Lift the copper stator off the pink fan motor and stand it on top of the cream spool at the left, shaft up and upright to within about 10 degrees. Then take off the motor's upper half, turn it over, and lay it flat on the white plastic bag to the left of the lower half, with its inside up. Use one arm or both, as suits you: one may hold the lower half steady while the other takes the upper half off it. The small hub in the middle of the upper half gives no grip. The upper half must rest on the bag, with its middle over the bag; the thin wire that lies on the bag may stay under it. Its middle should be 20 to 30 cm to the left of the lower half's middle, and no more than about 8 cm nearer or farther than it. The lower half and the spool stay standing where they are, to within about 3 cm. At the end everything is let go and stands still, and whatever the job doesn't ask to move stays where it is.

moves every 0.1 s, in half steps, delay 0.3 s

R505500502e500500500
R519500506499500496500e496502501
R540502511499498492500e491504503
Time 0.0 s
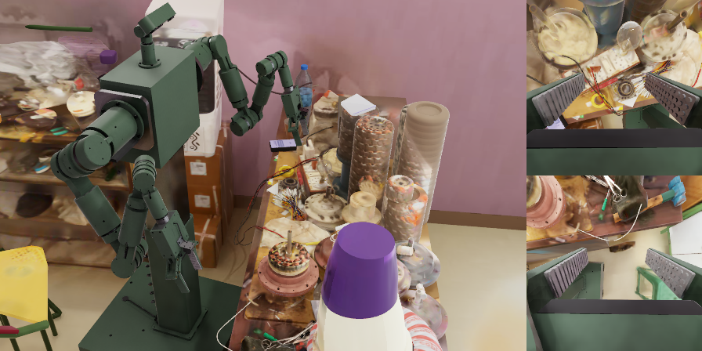C535 R454796544531595490470500405086e405784552 L543797738527595487466497406086e492780764

R555504516498496488500e489504504
R569504522496496484500e485506505
R579504531496494484500e485506505
R588504538496492482500e485506505
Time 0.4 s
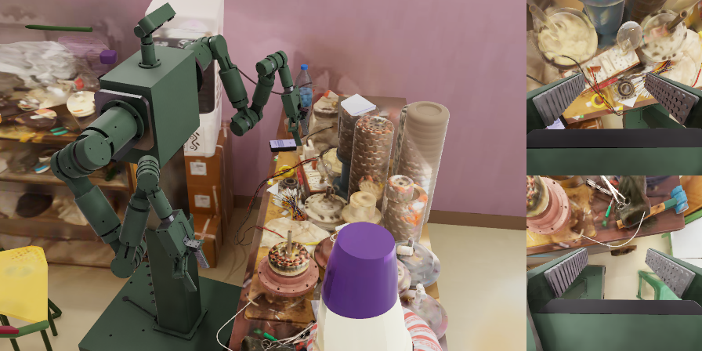C535 R463796546537592490471501404086e404784553 L543797738527595487466497406086e492780764

R593504545494490479500e479506507
R592506554494488479500e477508508
R591506563496486476500e478508510
R585504571496484476500e476508511
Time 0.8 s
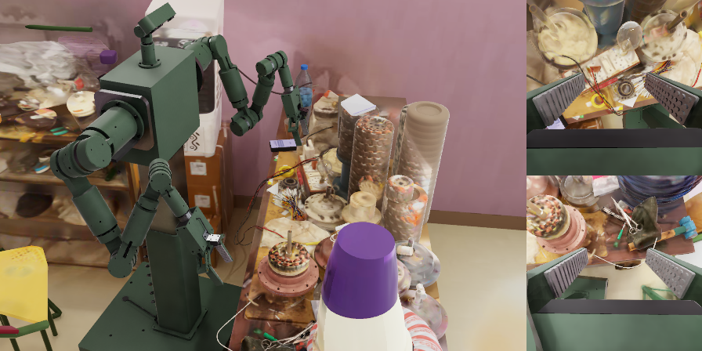C535 R480796553549586490476502403086e401785554 L543797738527595487466497406086e492780764

R577504579496484476500e480506509
R569502586496482478500e480506509
R555502589497480480500e483506511
R544500586497480480500e482504509
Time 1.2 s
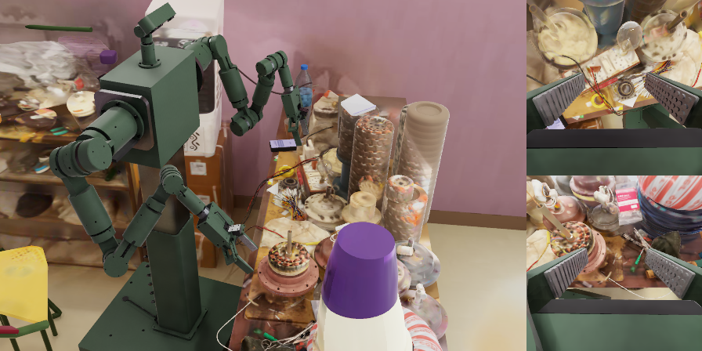C535 R500796568566575493488502401086e397787556 L543797738527595487466497406086e492780764

R533502580498484484500e484504508
R523502568500486487500e490502508
R515500552499488492500e491502505
R506502528499494496500e496500501
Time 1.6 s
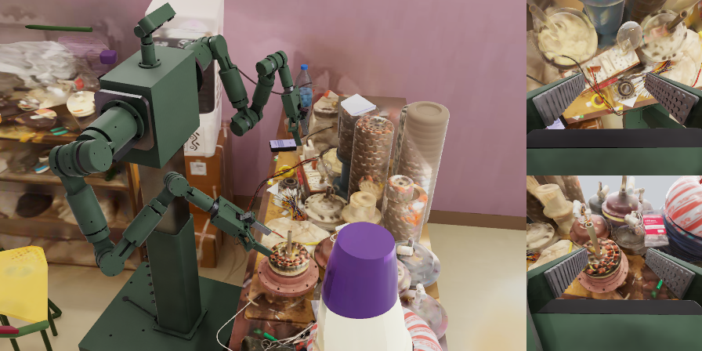C535 R512796587577563502502501400086e393788558 L543797738527595487466497406086e492780764

R502500510e496500499
hold
hold
hold
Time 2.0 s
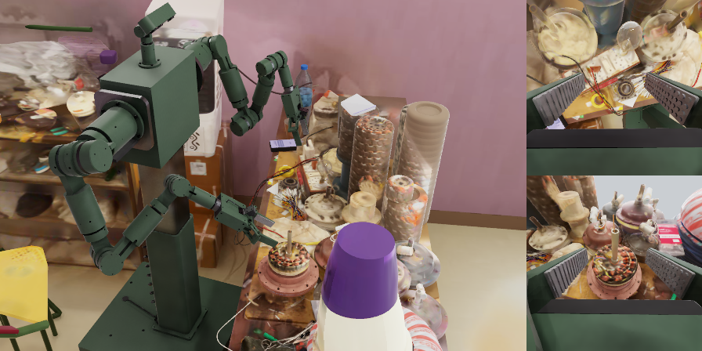C535 R515796596580559507509500400086e391788559 L543797738527595487466497406086e492780764

hold
R504504501502500493460
R511506500502500489460
R515512501501500485469e460500483
R522514503501500478488e448500487
R515514501500500483505
R513514502503500484505
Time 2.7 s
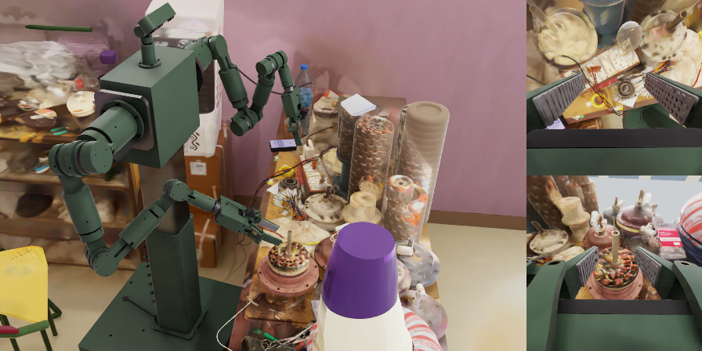C535 R517796596584553508509500400050e387789559 L543797738527595487466497406086e492780764

R522514501503500480500
R515516501501500485500
R515514501499500492489
R522510501500500494489
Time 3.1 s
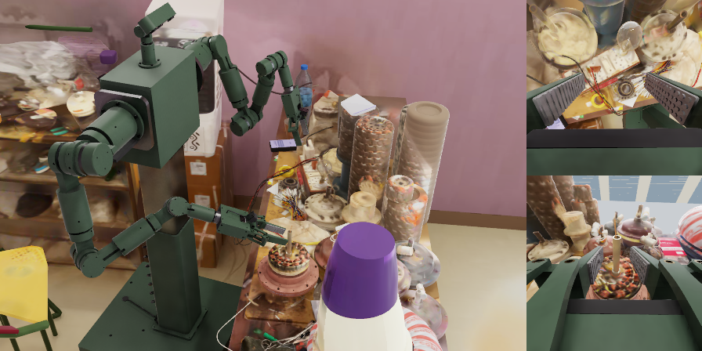C535 R522799597592537509509501400044e378789558 L543797738527595487466497406086e492780764

R518506502501500496491
R513504500
R506502500500500500468
R502500499500500500468
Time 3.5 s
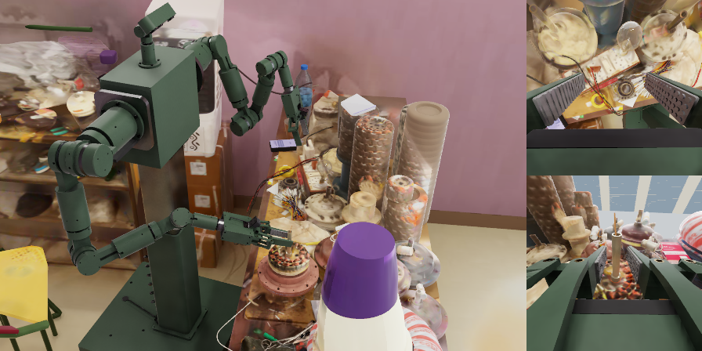C535 R526801597594533509510500400031e375790561 L543797738527595487466497406086e492780764

R500500500502500499479
R500500500502500499483
R500500500501502502483
R500500500501502502483
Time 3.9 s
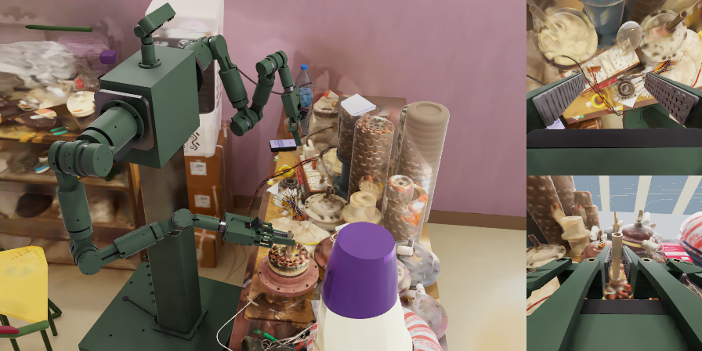C535 R526801597594532509510500400017e376790562 L543797738527595487466497406086e492780764

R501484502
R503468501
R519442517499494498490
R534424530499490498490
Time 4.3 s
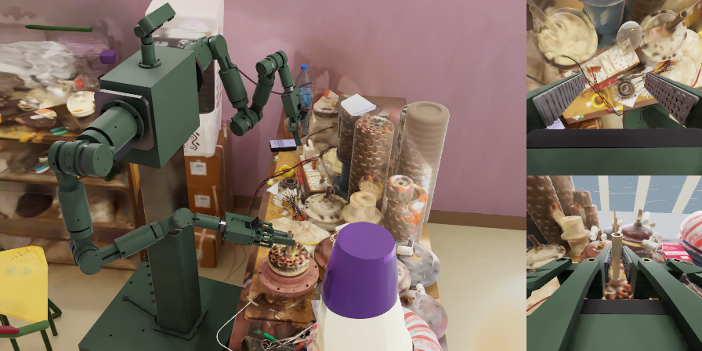C535 R526801597594534508509501400017e378790561 L543797738527595487466497406086e492780764

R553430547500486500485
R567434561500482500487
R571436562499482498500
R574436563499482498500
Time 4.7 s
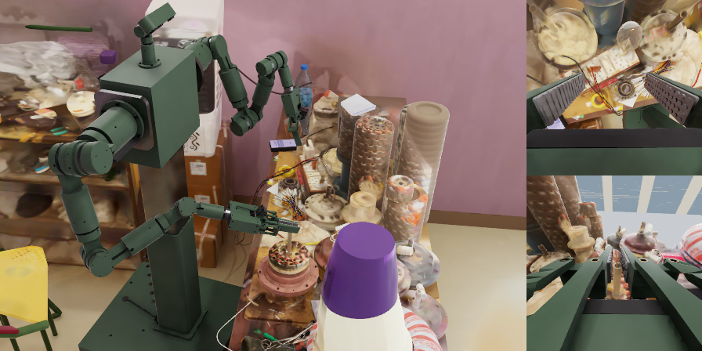C535 R533787603593533515516501401000e391787558 L543797738527595487466497406086e492780764

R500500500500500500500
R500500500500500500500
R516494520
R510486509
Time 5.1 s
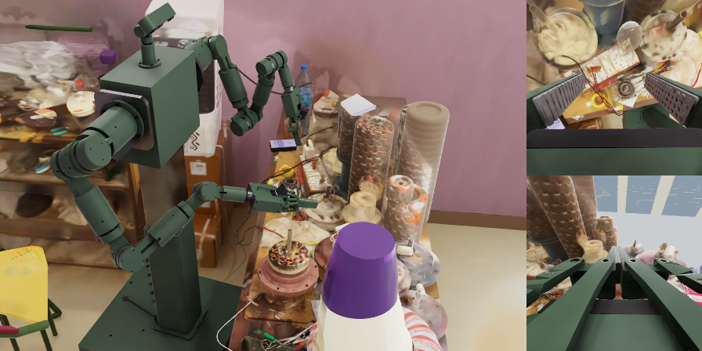C535 R543779611592532523524501403000e408783555 L543797738527595487466497406086e492780764

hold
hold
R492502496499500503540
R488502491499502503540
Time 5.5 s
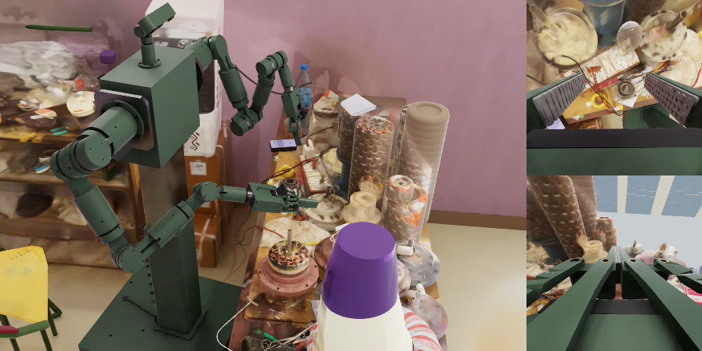C535 R545778613591532525526501403000e408783555 L543797738527595487466497406086e492780764

R483502487499502503540
R477502485498502505540
R477502483498502505540
R486500490499502503536
R486502490499502504520
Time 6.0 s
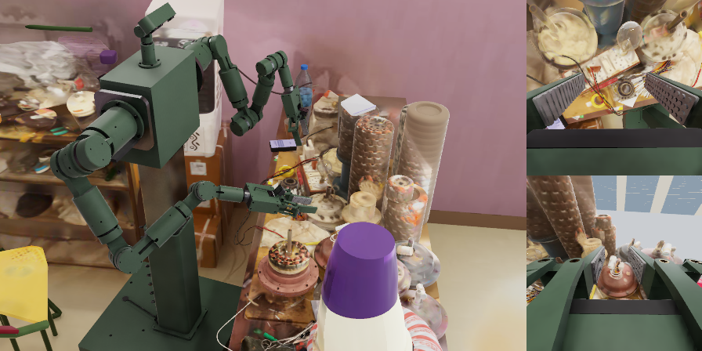C535 R542778611591535523524501403048e407783554 L543797738527595487466497406086e492780764

R480502486498502505508
R477502483498502505500
R480502486499502504500
R480502486499502504500
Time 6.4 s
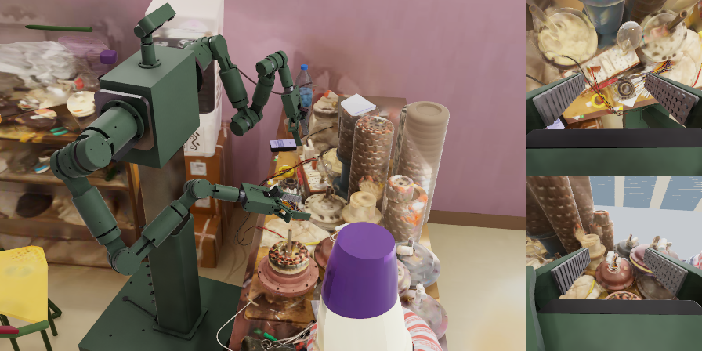C535 R538778608590538521523500403082e406783553 L543797738527595487466497406086e492780764

R477506485498504505500e496496484
R476508485498504505500e496496484
R476506487498502505500
R487504492
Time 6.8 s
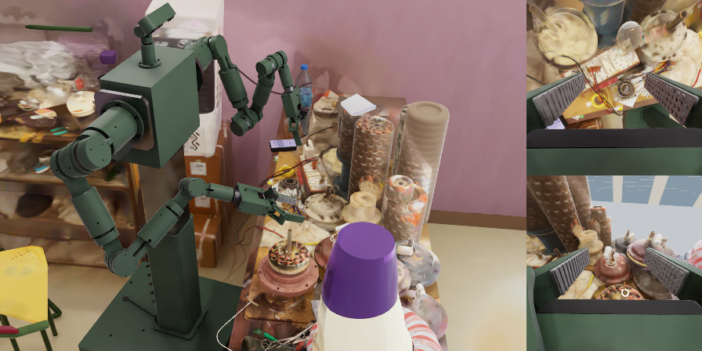C535 R533779604589542519521500402082e404783550 L543797738527595487466497406086e492780764

R488508496499502504500
R481516494499504504500
R479518495499504504500
R478520493498504507500
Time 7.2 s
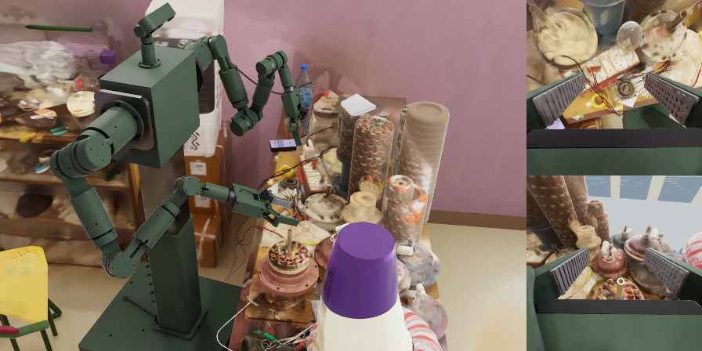C535 R530780602588545517519500402082e403782549 L543797738527595487466497406086e492780764

R478518493498502507500
R479518495499502504500
R485512495
R486514497499502504500
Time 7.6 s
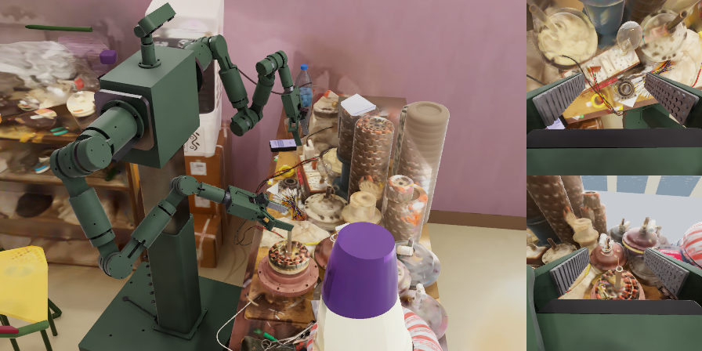C535 R525785601586549514516500401082e400783549 L543797738527595487466497406086e492780764

R484516497500504506500
R484516497
R486514497499502503500
R486514497499502504500
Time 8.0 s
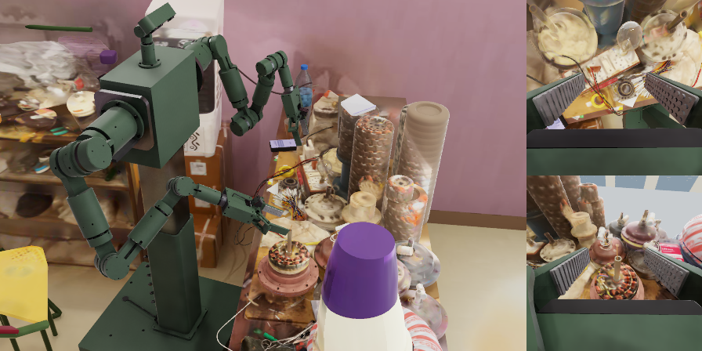C535 R522788600585551512514500401082e398784549 L543797738527595487466497406086e492780764

R487512500499502504500
R489512498
R491510499501502502500
R490510497
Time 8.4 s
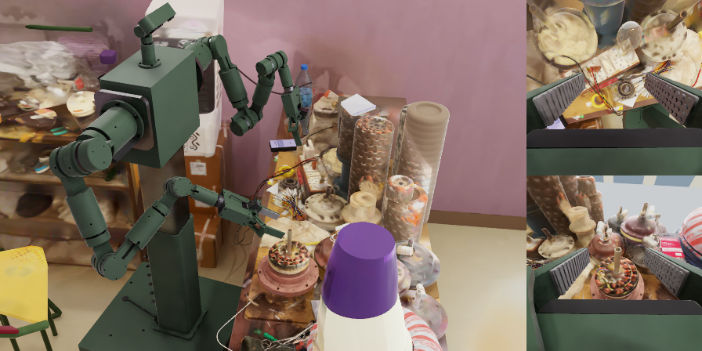C535 R519791599584554510513500401082e396785550 L543797738527595487466497406086e492780764

R491508499499502503500
R493508498
R494506500
R496504499501500502500
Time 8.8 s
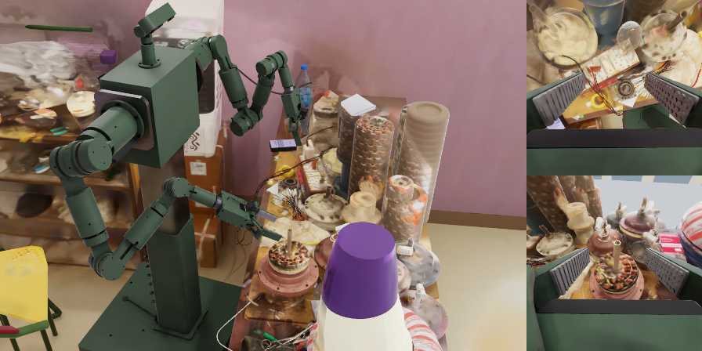C535 R517793598583555509511500401082e395785550 L543797738527595487466497406086e492780764

R496504499
R496504499499502503500
R495506498
R496502499
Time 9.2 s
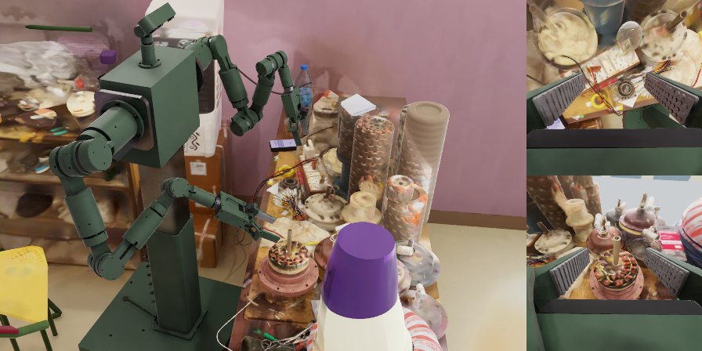C535 R516794598583555509511500401082e394785550 L543797738527595487466497406086e492780764

R496504499
R496504499
R496504499
R497504499
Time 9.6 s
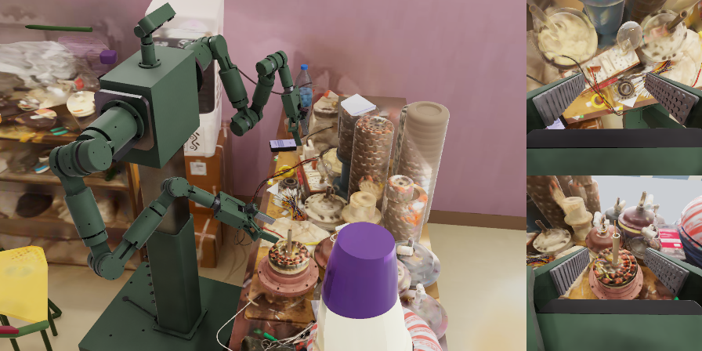C535 R515794598582556508510499401082e394785551 L543797738527595487466497406086e492780764

R497504499501502502500
R496504499
R496502501
R496504499
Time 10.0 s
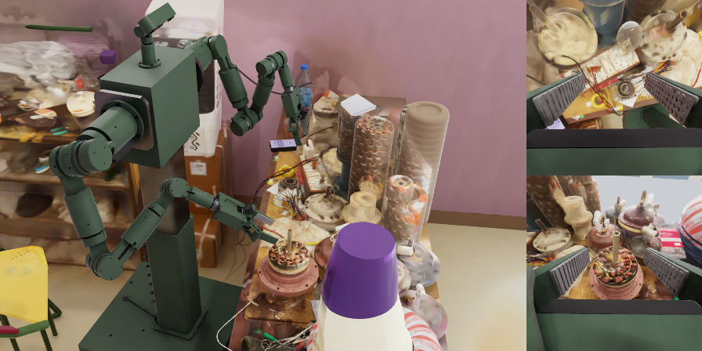C535 R514795598582557508510500400082e393786551 L543797738527595487466497406086e492780764

R496504499499500503500
R496504499
hold
hold
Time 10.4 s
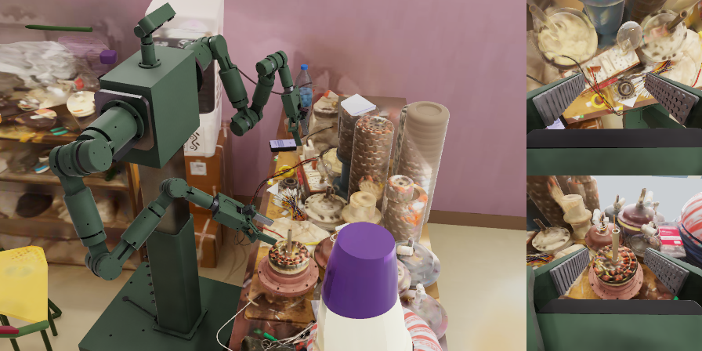C535 R514796597581558507509500400082e393786551 L543797738527595487466497406086e492780764

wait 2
R511504500502500493464
R522510503503500484464
R522516501502502482471
R520516501502502482491
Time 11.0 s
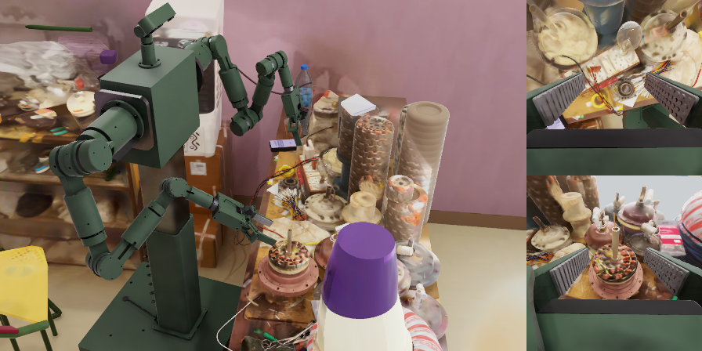C535 R515796598583555508510500400076e391786551 L543797738527595487466497406086e492780764

R520514501501500485506
R519514500502500487500
R513510500500500489500
R511510500500500494489
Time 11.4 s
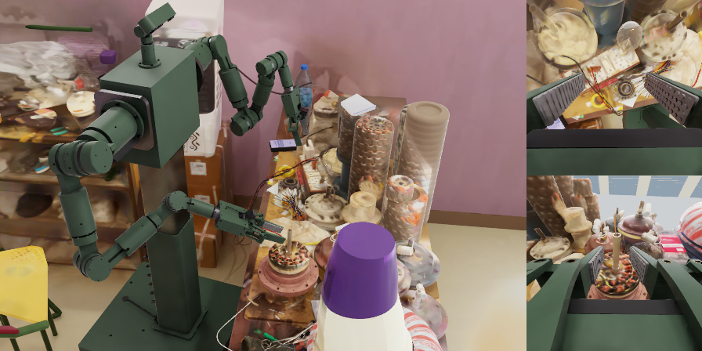C535 R520798599590543508509500400044e383787551 L543797738527595487466497406086e492780764

R513508502502500493489
R515506501502500493491
R513508500501502496500
R511506500501502496500
